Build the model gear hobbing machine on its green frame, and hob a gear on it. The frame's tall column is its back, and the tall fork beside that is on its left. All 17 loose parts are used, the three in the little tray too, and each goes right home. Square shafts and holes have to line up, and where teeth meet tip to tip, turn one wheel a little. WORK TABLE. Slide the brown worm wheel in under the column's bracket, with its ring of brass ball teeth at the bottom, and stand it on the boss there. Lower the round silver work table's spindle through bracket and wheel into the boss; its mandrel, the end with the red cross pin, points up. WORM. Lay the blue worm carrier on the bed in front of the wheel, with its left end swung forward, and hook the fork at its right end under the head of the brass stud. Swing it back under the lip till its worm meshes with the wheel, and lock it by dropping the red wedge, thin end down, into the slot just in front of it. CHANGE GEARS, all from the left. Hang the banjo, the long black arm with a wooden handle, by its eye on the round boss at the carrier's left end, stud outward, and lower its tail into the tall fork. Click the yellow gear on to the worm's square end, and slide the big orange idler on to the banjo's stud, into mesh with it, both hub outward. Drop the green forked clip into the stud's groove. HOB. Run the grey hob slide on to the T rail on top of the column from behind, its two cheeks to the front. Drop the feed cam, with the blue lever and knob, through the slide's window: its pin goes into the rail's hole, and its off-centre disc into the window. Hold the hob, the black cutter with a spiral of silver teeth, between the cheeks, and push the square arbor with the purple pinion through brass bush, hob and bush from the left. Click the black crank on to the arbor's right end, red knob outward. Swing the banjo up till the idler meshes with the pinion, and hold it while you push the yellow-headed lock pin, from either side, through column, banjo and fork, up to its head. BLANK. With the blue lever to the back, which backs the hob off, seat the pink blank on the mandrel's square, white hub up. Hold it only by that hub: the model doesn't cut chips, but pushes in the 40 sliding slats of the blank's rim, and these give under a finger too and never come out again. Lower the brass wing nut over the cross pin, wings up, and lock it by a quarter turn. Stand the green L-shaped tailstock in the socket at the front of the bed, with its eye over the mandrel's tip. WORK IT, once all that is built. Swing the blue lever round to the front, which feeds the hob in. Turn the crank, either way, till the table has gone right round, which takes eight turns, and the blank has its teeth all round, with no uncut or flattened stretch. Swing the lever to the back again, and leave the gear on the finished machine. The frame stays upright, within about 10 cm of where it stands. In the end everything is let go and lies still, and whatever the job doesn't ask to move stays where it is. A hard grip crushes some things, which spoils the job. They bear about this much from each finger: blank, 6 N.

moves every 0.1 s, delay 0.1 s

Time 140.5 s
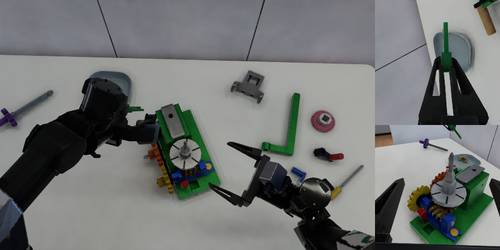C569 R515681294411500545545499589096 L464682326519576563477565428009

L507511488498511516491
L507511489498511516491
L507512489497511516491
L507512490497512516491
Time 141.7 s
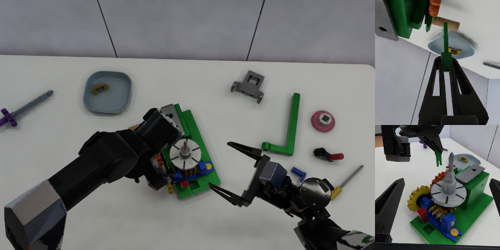C569 R515681294411500545545500589096 L470694314490583554415521452009

L503511493498508510491
L502510495498505506491
L501509497499503504491
L501508498499503504491
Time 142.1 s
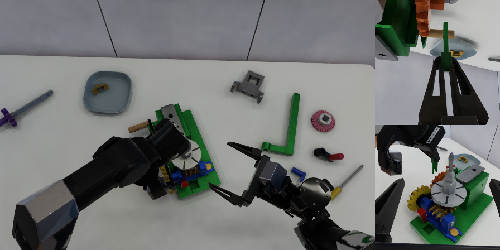C569 R515681294411500545545500589096 L471699311485583554409509460009

L501508498499503503491
L501508498500502503491
L500508498500502503491
L501506498499502502491
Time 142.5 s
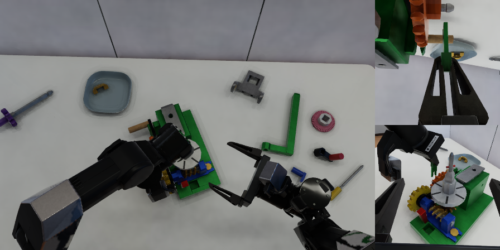C569 R515681294411500545545500589096 L471702311483583554407505463009

L500503499
hold
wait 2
L501503501503501502491
L501505501507500503491
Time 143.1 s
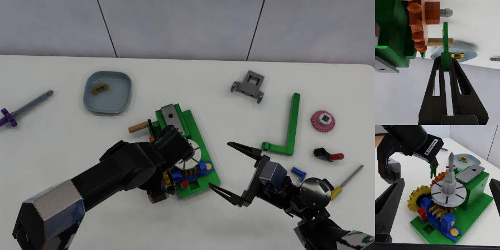C569 R515681294411500545545500589096 L472703311483582554407504464009

L501504500505500502491
L500502499
L500499500
hold
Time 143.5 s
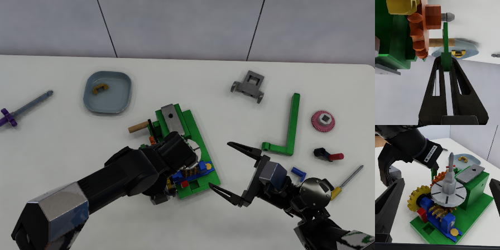C569 R515681294411500545545500589096 L472704311481579558407503465009

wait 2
L500502500
L500506500
L500509500
L500509500
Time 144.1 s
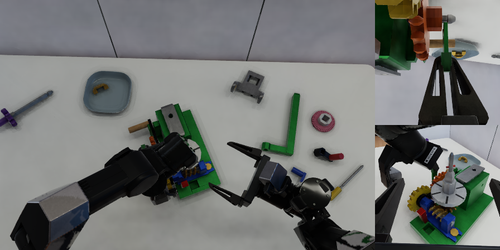C569 R515681294411500545545500589096 L472705311481579558407504464009

L500509500
L500508500
L500506500
L500506500
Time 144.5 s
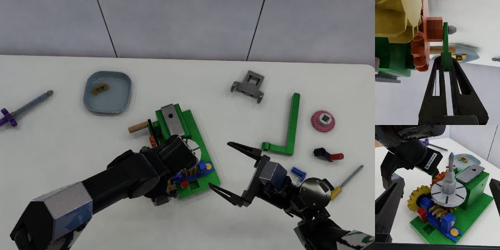C569 R515681294411500545545500589096 L472708311481579559407504464009

L500508500
L499507499
L499504499
hold
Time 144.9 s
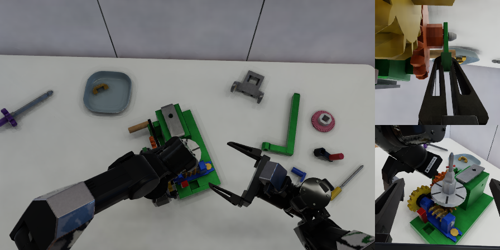C569 R515681294411500545545500589096 L472710310481579559407504464009

hold
hold
L500501500500500500514
L500501500500500500507
hold
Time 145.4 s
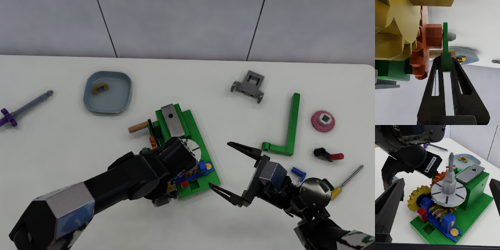C569 R515681294411500545545500589096 L472710310481579559407504464014

hold
hold
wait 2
L502493495
L503486490
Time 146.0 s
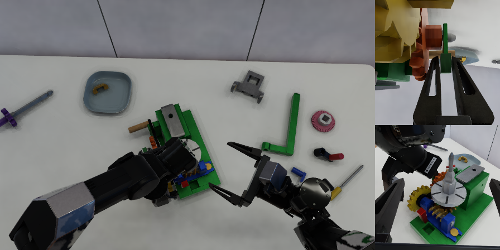C569 R515681294411500545545500589096 L472710310481579559407504464016

L506479485
L507474483
L506481489
L503492496
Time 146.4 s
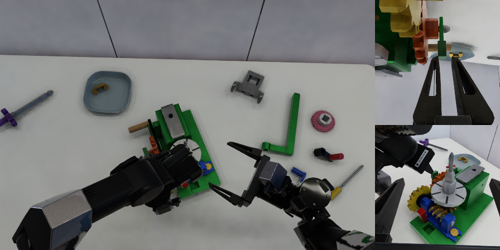C569 R515681294411500545545500589096 L474704305480579558407503464016

L500498499
hold
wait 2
R503499507495505504500 L501493498497497496500
R506499514490510508500 L504488497495494491500
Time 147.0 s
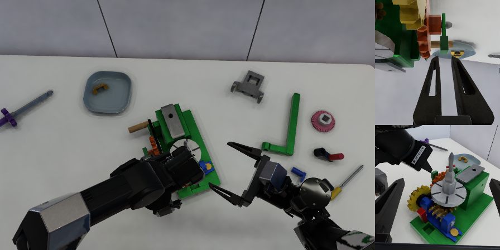C569 R516681295412500547547502588096 L475702304481579558407504464016

R506500516489511510500 L506491499493492486500
R506502515488511510500 L504498500492490485500
R506504516488511510479 L501503501492489485540
R506503515488510510479 L502505501492490485540
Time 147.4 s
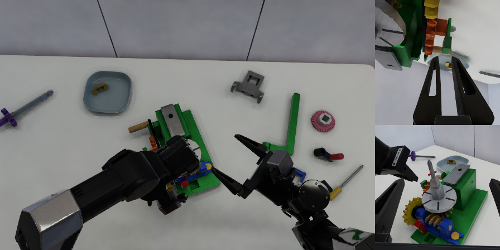C569 R519680301421496561559523578092 L476700302490588547414517452023

R506504515488510510488 L502505502492490485540
R507504515488511510500 L502504502492490485540
R507504515488510511500 L502504503492490485536
R506504515489510511500 L503503503493490484520
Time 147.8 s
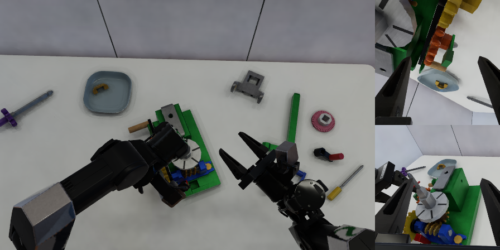C569 R522681307432496573564546561076 L478702303504593536426527438083

R507505516489510511500 L503502504493490484507
R506506515488510511500 L502502503492490484500
R507507515488511510500 L502501504492490484500
R507506514489510511500 L502500504492491485500
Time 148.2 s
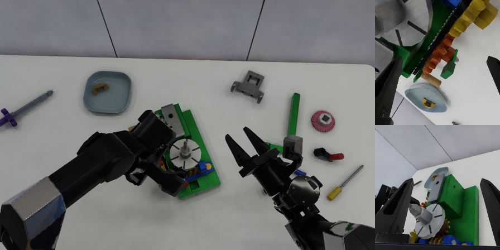C569 R526683314445499584563565542076 L480703303521594526443534425097

R507506514490510511500 L502498505492491485500
R508508515489511511500 L502498505492491484500
R507509514489511511500 L501497505492491484500
R507508514490512510500 L500496505492491484500
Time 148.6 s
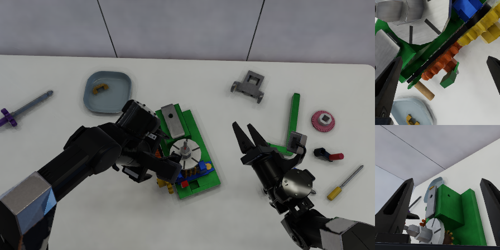C569 R530685319459504591555580521076 L482703305539590518460534415097

R508508513490512510500 L500494506493492483500
R507508513490511511500 L499493505493492483500
R508509513490512511500 L497492505492492484500
R509509513491512511500 L496491505492493484500
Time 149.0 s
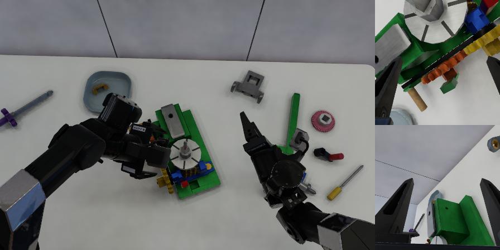C569 R534689324474513596543590500076 L483700306558580513478531407097

R508510512491512511500 L495490505492493483500
R509510512491513511500 L494489505492494483500
R509511513492513511500 L493487504493494483500
R509511513492513511500 L491487504493494483500
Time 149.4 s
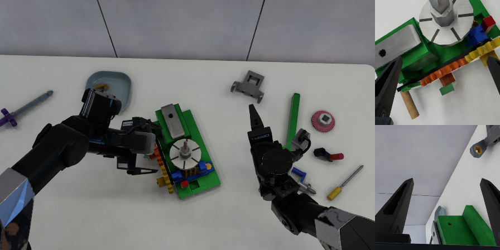C569 R538692329489522597525595482076 L482696308575566509493522403097

R509514514491512511500 L489486502493496482500
R510515515490512511500 L487485501493496482500
R512517515490513510500 L485484500493497482500
R513518516489513510500 L484483498494498482500
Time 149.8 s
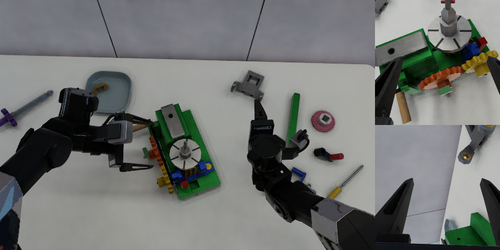C569 R541697333500533594504594467076 L478690308589545507502511401097

R512520516490512509500 L484485498495498484500
R512518515492510507500 L485488497496499488500
R511518512494508505500 L488491497497500491500
R509513508496506503500 L492494498498500494500
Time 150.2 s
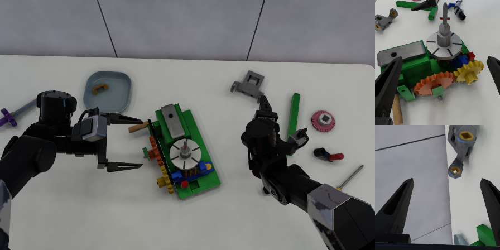C569 R544703337508544589486589457076 L473684307596527505505502400097

R507511507497504502500 L496497499
R505510507498503501500 L498499500
R505510506
R504510505498502501500
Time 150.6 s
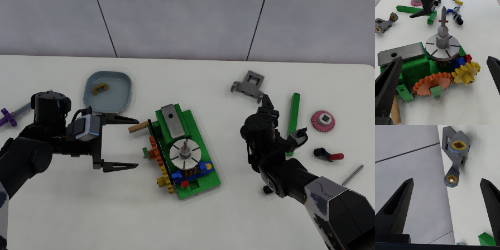C569 R546707339511547587482587455076 L471683306597523505505500400097

R505509505498502501500
R505508506499502501500
R504508505
R503505503
